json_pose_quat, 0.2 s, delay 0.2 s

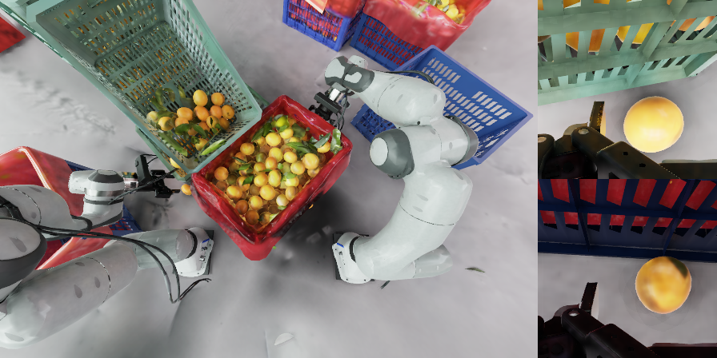R 573 -191 118, -49 43 -76, 66 75 1, 87. L 273 469 110, 20 -61 -76, -84 -51 19, 87. Camera 67 -2 915, 29 3 -96, 3 -100 -2
{"right": {"position": [0.573, -0.191, 0.118], "rotation": [0.325, -0.329, -0.878, -0.126], "gripper": 0.087}, "left": {"position": [0.273, 0.469, 0.110], "rotation": [0.240, 0.833, -0.434, 0.246], "gripper": 0.087}}

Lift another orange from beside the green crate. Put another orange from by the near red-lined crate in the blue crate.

{"right": {"position": [0.575, -0.181, 0.108], "rotation": [0.327, -0.335, -0.874, -0.127], "gripper": 0.088}, "left": {"gripper": 0.088}}
